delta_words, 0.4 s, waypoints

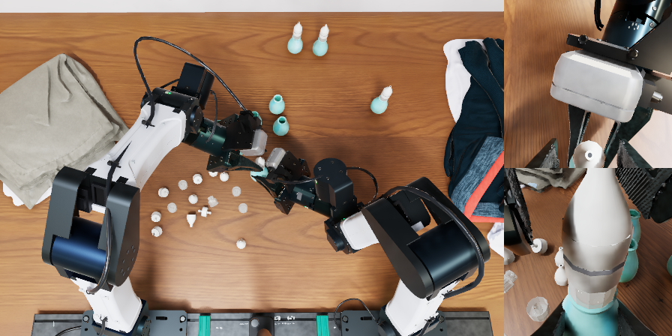R 24 839 283, -80 36 48, 52 2 86, 27. L 18 766 287, 80 58 -16, -19 -1 -98, 38. Camera 908, 1 94 33, 100 -1 0

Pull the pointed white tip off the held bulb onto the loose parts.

R right 0 tipaway 0 close 10 L right 0 tipaway 0 close 29
